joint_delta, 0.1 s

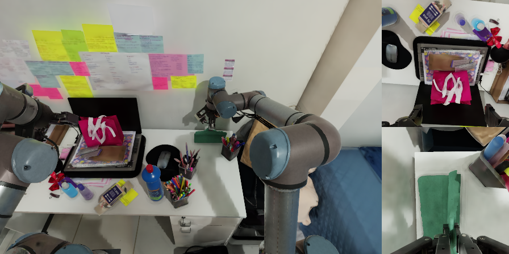R joints 103 -59 84 -114 -90 -73, 629 -109 110, 1 0 -100, -100 7 -1, 9. L joints 73 -126 111 -103 -81 -16, 377 453 434, 50 1 -87, -4 100 -1, 88. Camera -97 45 947, 66 -4 -75, -4 -100 2

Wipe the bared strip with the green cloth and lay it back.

R604579372552501604491 L500500500500500500501
